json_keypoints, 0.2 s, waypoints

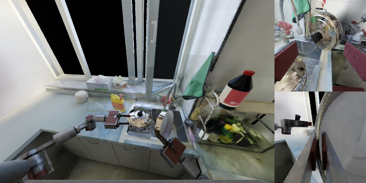R 382 -131 427, 74 66 16, 67 -73 -10, 6. L 497 90 460, -1 -100 -6, -99 0 13, 70. Base. Camera 55 0 1034, 82 2 -58, 1 -100 -3
{"right": {"points": [293.4, -209.7, 408.1, 373.1, -121.5, 428.7, 390.5, -140.4, 426.2]}, "left": {"points": [498.6, 209.5, 466.9, 453.1, 89.7, 466.0, 541.8, 89.6, 454.3]}, "base": [0.0, 0.0, 0.000]}

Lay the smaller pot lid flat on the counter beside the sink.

{"right": {"points": [291.8, -210.3, 410.1, 370.1, -121.7, 432.7, 384.1, -135.8, 430.8]}, "left": {"points": [499.9, 205.7, 462.9, 452.2, 86.7, 463.9, 541.6, 84.9, 453.1]}}
